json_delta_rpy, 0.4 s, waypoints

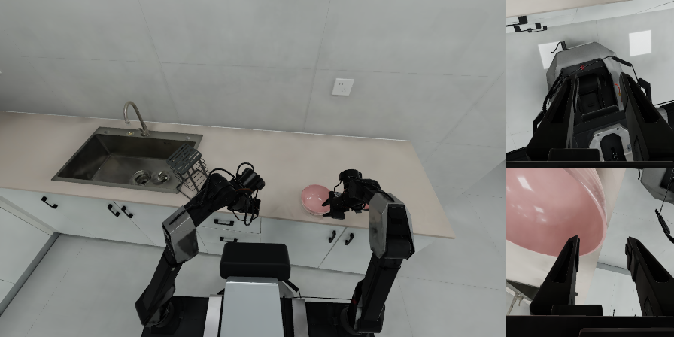R 362 -273 98, 20 36 -91, -98 1 -21, 36. L 297 29 213, 34 -23 -91, -23 -96 16, 33. Camera -97 -12 903, 64 4 -76, 4 -100 -2

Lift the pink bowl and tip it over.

{"right": {"position": {"x": 5.3, "y": 12.4, "z": -35.3}, "rotation": {"roll": -0.2, "pitch": 0.5, "yaw": 0.1}, "grip": 0.38}, "left": {"position": {"x": 0.0, "y": -0.1, "z": -0.1}, "rotation": {"roll": 0.1, "pitch": 0.1, "yaw": 0.0}, "grip": 0.37}}
